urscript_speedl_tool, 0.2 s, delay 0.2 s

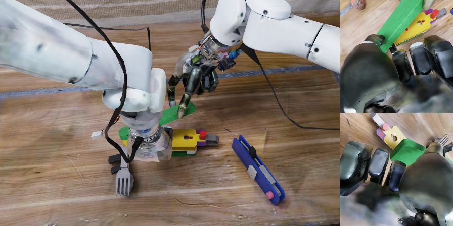R 24 722 514, -18 74 -65, 20 -62 -76, 62, tips -18 -124 248, -16 -198 249, 5 -144 145, 30 -140 147, 46 -147 132. L -62 730 465, 5 56 83, 33 77 -54, 13, tips -43 152 230, -42 175 229, -22 150 141, 1 149 140, 15 160 128. Camera 881, 0 82 57, 100 0 0

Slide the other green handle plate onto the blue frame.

speedl(in_tool([0.000, 0.004, -0.049, 0.00, 0.00, 0.00]), a=5) # right
rq_move(81) # right
set_thumb([0.000, 0.000, 0.000]) # right
set_index([0.000, 0.000, 0.000]) # right
set_middle([0.000, 0.000, 0.000]) # right
set_ring([0.000, 0.000, 0.000]) # right
set_little([0.000, 0.000, 0.000]) # right
speedl(in_tool([0.007, -0.002, -0.002, 0.00, 0.01, 0.00]), a=5) # left
rq_move(255) # left
set_thumb([0.000, 0.000, 0.000]) # left
set_index([0.000, 0.000, 0.000]) # left
set_middle([0.000, 0.000, 0.000]) # left
set_ring([0.000, 0.000, 0.000]) # left
set_little([0.000, 0.000, 0.000]) # left
